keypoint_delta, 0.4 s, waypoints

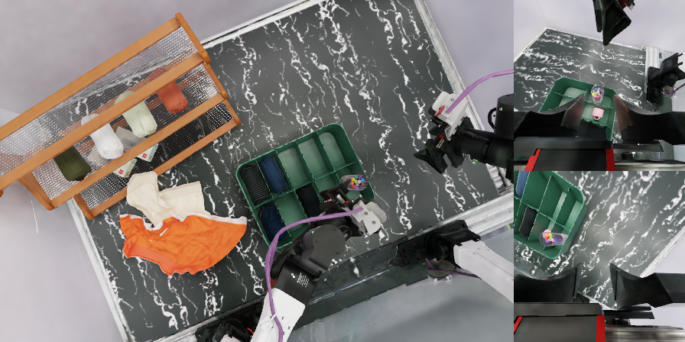R 371 698 89, -50 80 33, 57 2 82, 56. L 220 704 -27, 74 29 61, 64 -1 -77, 63. Camera 898, 0 100 4, 100 0 0

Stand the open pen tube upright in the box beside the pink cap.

done
